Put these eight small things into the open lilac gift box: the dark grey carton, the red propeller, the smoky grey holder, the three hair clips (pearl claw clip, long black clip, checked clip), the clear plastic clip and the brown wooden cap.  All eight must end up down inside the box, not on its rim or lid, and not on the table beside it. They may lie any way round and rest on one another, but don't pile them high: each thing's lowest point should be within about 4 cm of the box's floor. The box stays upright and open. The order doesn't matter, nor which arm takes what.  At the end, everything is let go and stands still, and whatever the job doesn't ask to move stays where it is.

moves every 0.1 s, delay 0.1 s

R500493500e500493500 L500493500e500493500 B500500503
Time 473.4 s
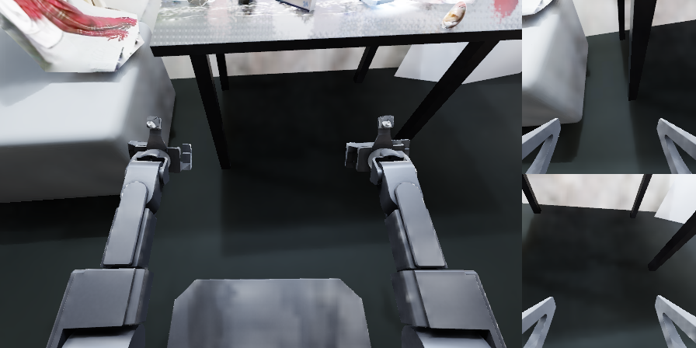C560 R572626346511552585599485497099e576603228 L432628346489555583599514504099e429603228

R499484502e500486501 L499484501e499486500
R499477502e500479501 L499478501e499479500
R499472501e500474501 L499473501e500474500
R499468501e500469500 L500468501e500469500
R499465501e500465501 L499464501e500465500
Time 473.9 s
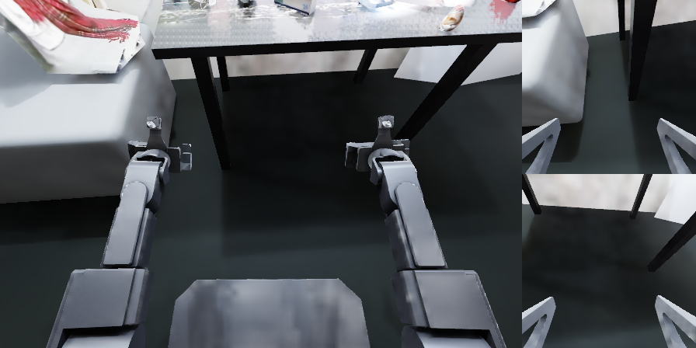C560 R574629350510552585599485497099e579606232 L435631349489556582599514504099e433606232

R498460502e500462501 L500461501e500462500
R499457502e499458500 L500457502e501458500
R498457502e499454500 L501456502e501454500
R499457502e499450500 L500456502e501450499
R499457502e499446500 L500456502e502446499
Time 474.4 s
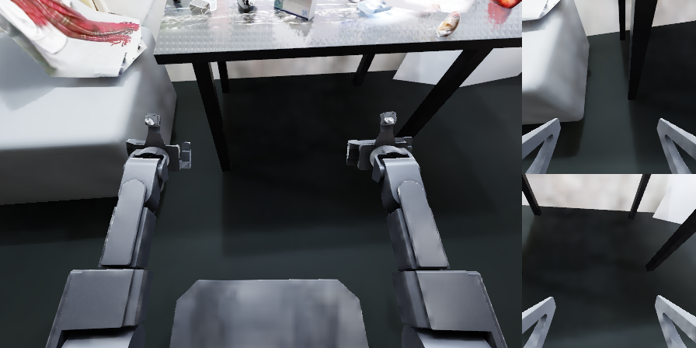C560 R578627348512553584599485496099e582607230 L438630348489557581599514504099e434607231

R499456502e497442500 L500455502e503443499
R499456503e496439500 L500455502e504439499
R498456503e495435500 L500455503e505435499
R498462504e494438500 L500462503e507439499
R498468504e493442499 L501468503e508442499
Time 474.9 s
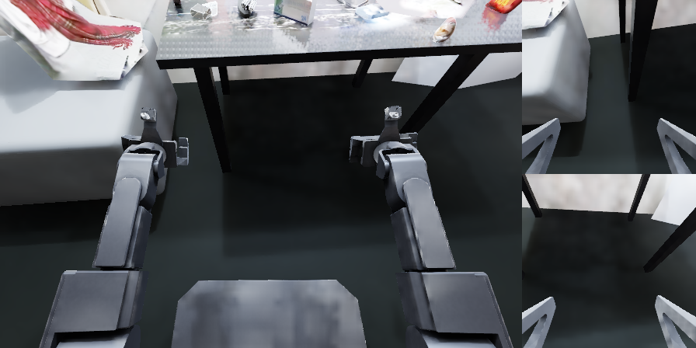C559 R577622350512553584599485496099e582606233 L437625349489557581599514504099e432606233

R498467504e492438499 L500466503e509439499
R499470503e492441499 L500470502e509442499
R498466503e492437499 L500465503e509437499
R499470503e492440499 L500469503e509440499
R498466503e492436499 L500464503e509436499
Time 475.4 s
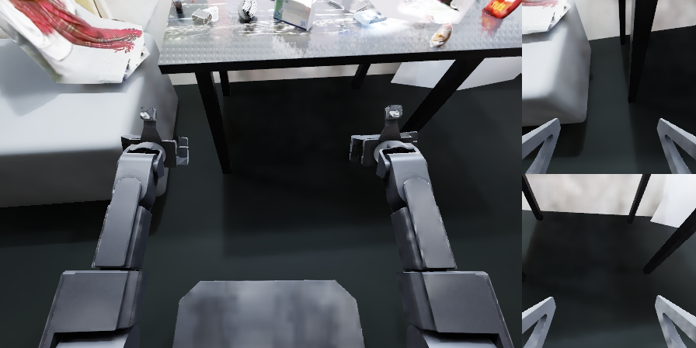C560 R572622354511553584599485497099e578606237 L432625353488557581599514505099e427606236

R499469503e492439499 L500467503e509440499
R498471503e492442499 L501470503e509442499
R499468503e492438499 L500466503e509438499
R499470503e492441499 L500470502e509441499
R499466503e492437499 L500466503e509438499
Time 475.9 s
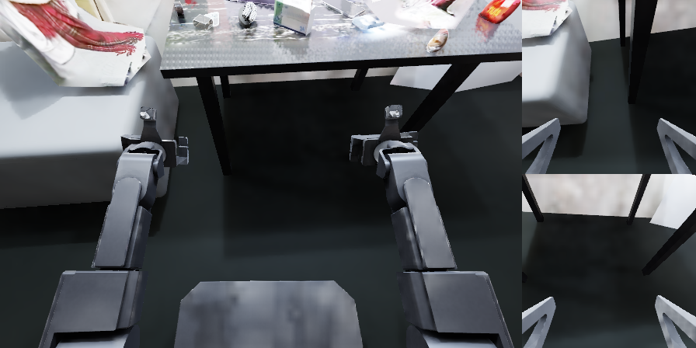C560 R576624347511552584599485497099e583609231 L437627346488556582599514505099e433608229

R499470503e492440499 L500469503e509441499
R499466503e492436499 L500464503e509436499
R499469503e492439499 L500468503e509439499
R499471503e492442499 L500470503e509442499
R498468503e492438499 L501467503e509439499
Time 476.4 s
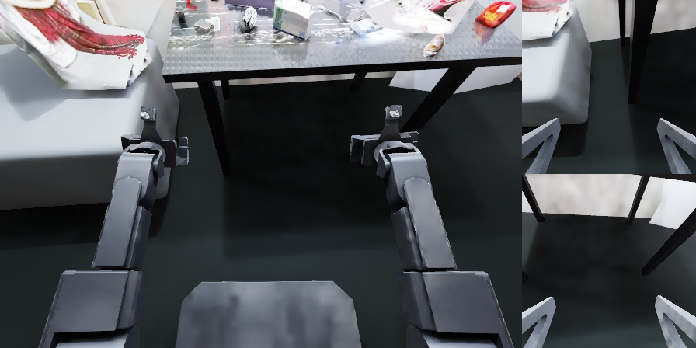C560 R571625347511553584599485496099e577610230 L431628346488557582599514505099e427610230

R499470503e492441499 L500470502e509441499
R498467503e492437499 L500466503e509438499
R499470503e492440499 L500469503e509441499
R498466503e492436499 L500465503e509436499
R498469503e492439499 L500468503e509439499
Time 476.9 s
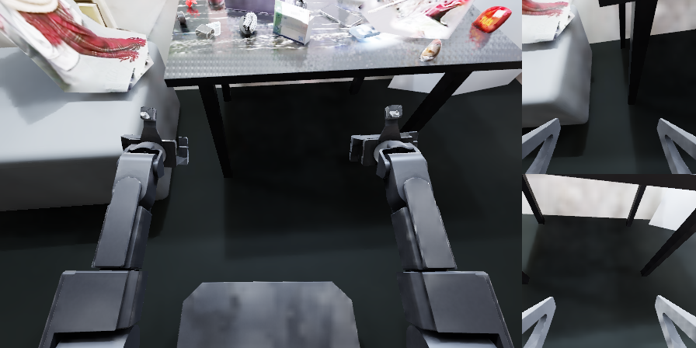C560 R572622351512553584599485495099e578607235 L433625352489557582599514504099e427606236

R498471503e492442499 L500471503e509442499
R498468503e492438499 L500467503e509438499
R499471503e492441499 L500470502e509441499
R498467503e492437499 L500466503e509437499
R499470503e492440499 L500469503e509440499
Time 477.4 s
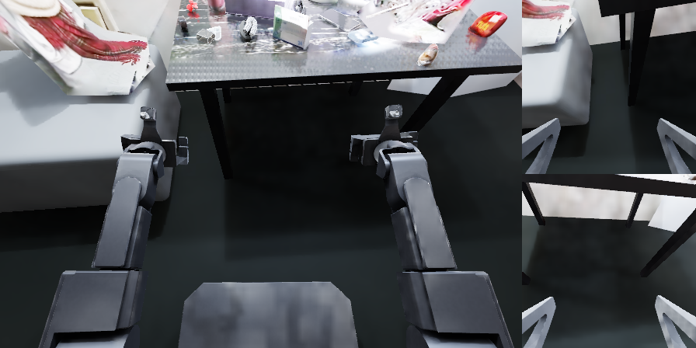C560 R575624350512553584599485496099e581609233 L435627350489557582599514504099e430608234

R498466503e492436499 L500465503e509436499
R499469503e492439499 L500468503e509439499
R498472503e492442499 L500471503e509442499
R499468503e492438499 L500467503e509439499
R499471503e492441499 L500471502e509441499
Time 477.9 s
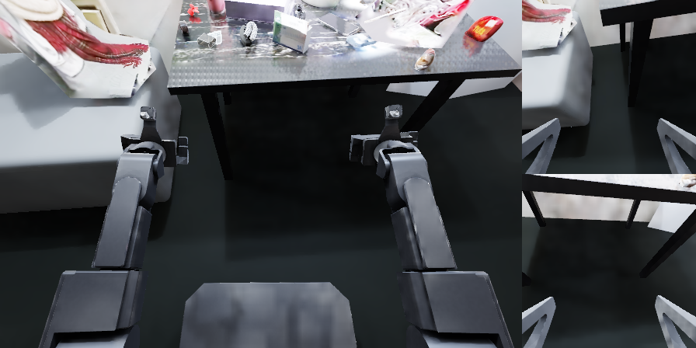C560 R576623347512552584599485495099e581608230 L436626348489556582599514503099e430607231

R499467503e492437499 L500466503e509438499
R499470503e492440499 L500470502e509441499
R499466503e492436499 L500465503e509436499
R499469503e492439499 L500468503e509439499
R499472503e492442499 L500471503e509443499
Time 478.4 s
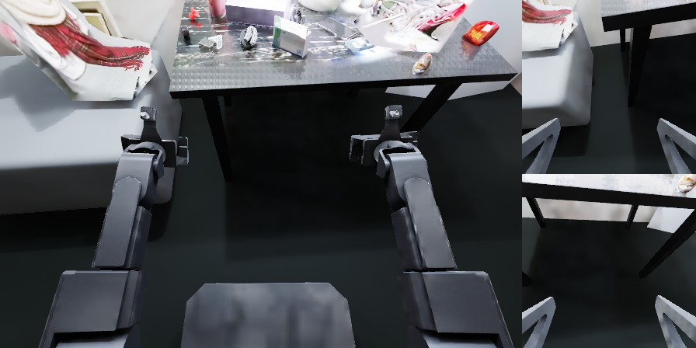C561 R574621349512553584599485496099e579606232 L434624349489557582599514504099e428605233

R499468503e492438499 L500467503e509438499
R499471503e492441499 L500470502e509441499
R499467503e492437499 L500466503e509437499
R499470503e492440499 L500470503e509440499
R499466503e492436499 L500465503e509436499
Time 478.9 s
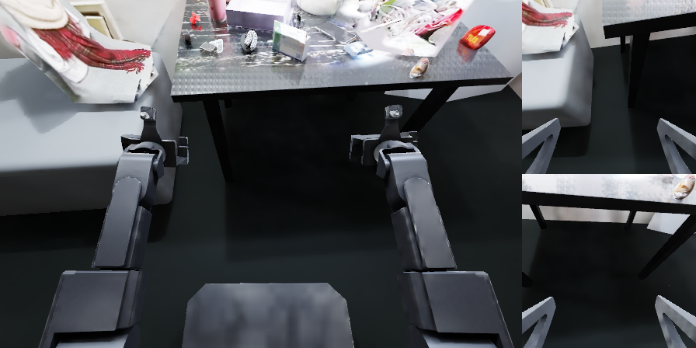C560 R576622347512553584599485495099e581607230 L437625348489557582599514504099e431606231

R499469503e492439499 L500468503e509439499
R499472503e492442499 L500471503e509443499
R499468503e492438499 L500467503e509439499
R499471502e492441499 L500470502e509441499
R499467503e492437499 L500466503e509437499
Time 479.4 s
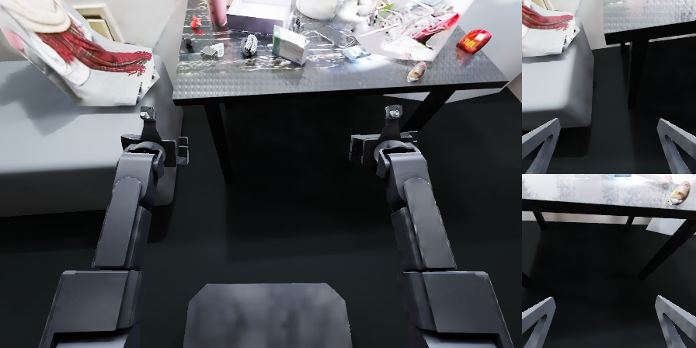C560 R574622349511552584599485496099e580607232 L435624349489556582599514504099e430606233

R499470503e492440499 L500470502e509440499
R499466503e492436499 L500465503e509436499
R499469503e492439499 L500469503e509439499
R499472503e492442499 L500471503e509443499
R499468503e492438499 L500467503e509438499
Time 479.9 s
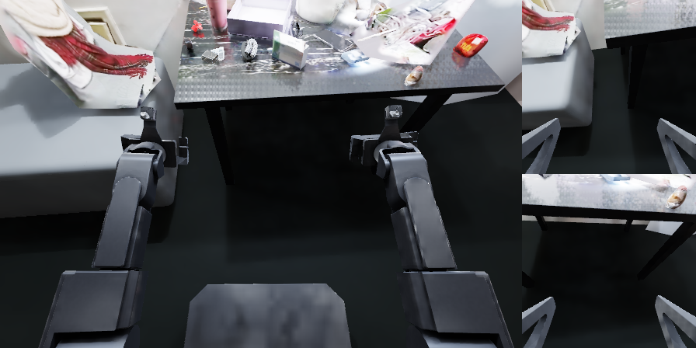C560 R573620351512553584599485496099e578605234 L433623350489556582599514504099e428604234

R499471503e492441499 L500470502e509441499
R499467503e492437499 L500466503e509437499
R499470503e492440499 L500470502e509440499
R499466503e492436499 L500465503e509436499
R499469503e492439499 L500469503e509440499
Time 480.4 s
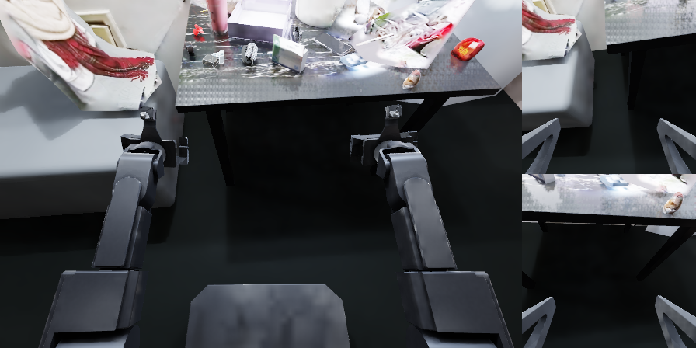C560 R576619351511553584599485496099e582604234 L436622350488557582599514505099e431603234

R499472503e492442499 L500471503e509442499
R499471503e492441499 L500470503e509441499
R499474502e492444499 L500473502e509444499
R499477502e492447499 L500475502e509447499
R499481502e492450499 L500479502e509450499
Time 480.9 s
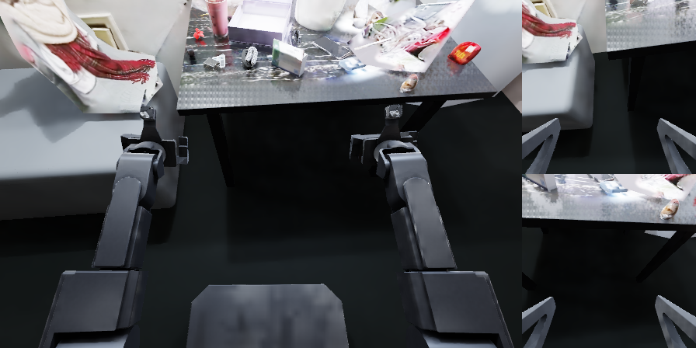C561 R576617346512552585599485495099e581602229 L436619347489555583599514504099e430601230

R499482501e492453499 L499483501e508453499
R499483501e493456499 L498484500e507456499
R500482501e493459499 L499483500e507459499
R499483501e493461499 L500484500e507462499
R498482501e494464499 L500484500e507465500
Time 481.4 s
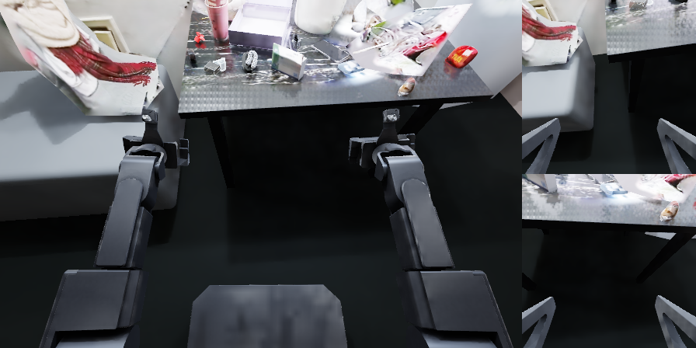C560 R577621347510552585599485497099e582603230 L436623346489555583599514504099e432602229

R497483500e494467500 L500485500e506467500
R497483500e494470500 L499484500e505470500
R497483500e495473500 L499484500e504473500
R497484500e496476500 L499484500e504476500
R498484500e497479500 L499484499e502478500
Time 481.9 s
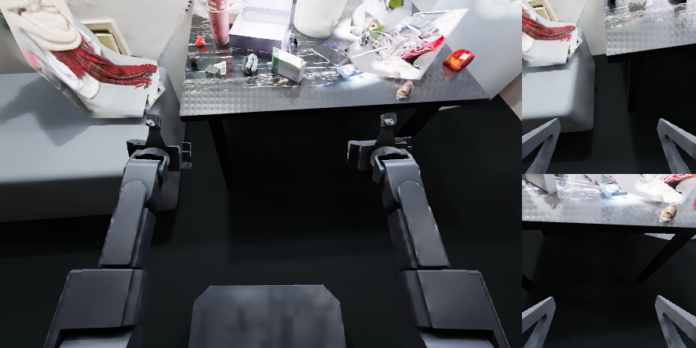C560 R575628349510551585599485497099e580606231 L435630348489555583599514504099e431606231

R498484500e497481500 L499485499e502481500
R497486500e497484500 L500486500e502484500
R497489500e497487500 L500489500e502487500
R497492500e497490500 L499492500e502490500
R497495500 L499495500
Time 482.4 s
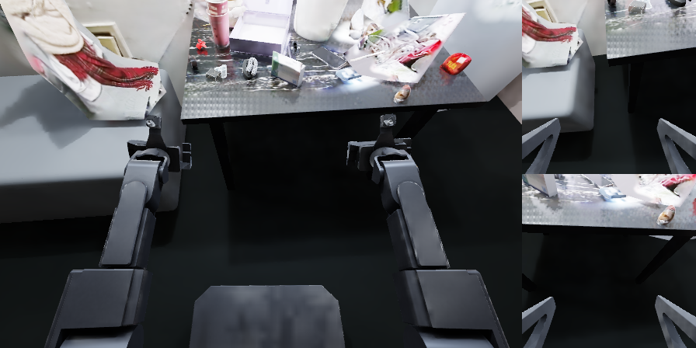C560 R575630351510552585599485497099e580608233 L435632349489555583599514504099e432608232

R497497501 L499497501
R497499501
R497499501
R497499501
R497498501
R497498500
R498499500
R499498501
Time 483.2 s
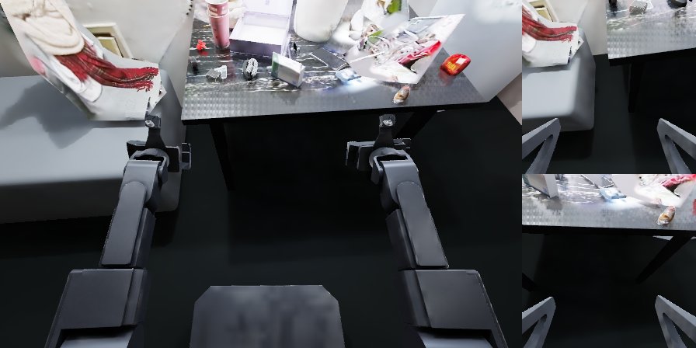C560 R575630350510552585599485497099e580608232 L435632349489555583599514504099e432608231

R499498501
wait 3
R497496494 L502496494
R496493488498500501500 L504493488498500499500
R492486473496500502500 L509484473497500498500
R490479462496500503500 L512476462497500498500
R486470451496499504500 L517468450497501496500
R483466446495499505500 L519463446496501495500
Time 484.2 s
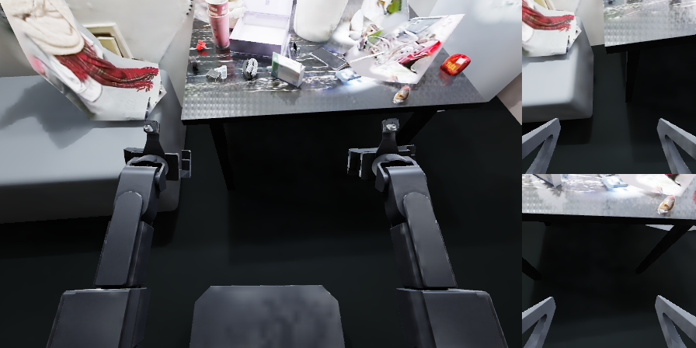C560 R572626339510559580599486498099e579609224 L439629338490563577599512503099e434608224

R483462448496499505500 L518459447497501497500
R483463450497499505500 L519459450498501496500
R486466454497499504500 L517463454498501496500
R487470456497500504500 L516467456498501497500
R488473462497500504500 L514470461498501497500
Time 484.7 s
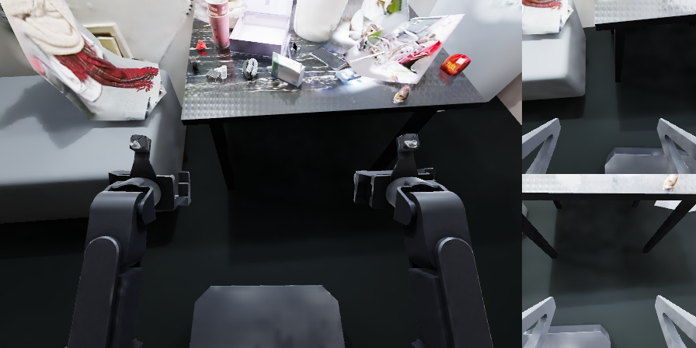C560 R566614313505569572600492500099e577607207 L446615312494571570600506502099e437607206

R488475464497499504500 L514472464499501497500
R489478469498499504500 L513475468499501497500
R489480471498499503500 L513478470498501497500
R490484475498499503500 L511481475
R491485479499499503500 L511482479500501498500
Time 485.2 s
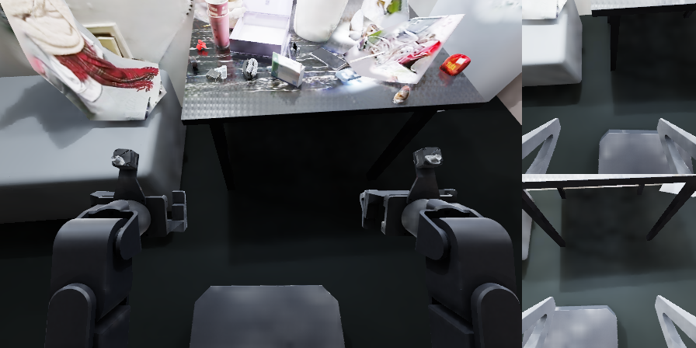C560 R562605298503575567600496500099e575605197 L451606297497575566600502502099e440605195

R492489483498499502500 L509487481
R491490486 L507488486500501499500
R493492491 L506492490
R495495492499499501500 L506493493
R497497496 L505495496
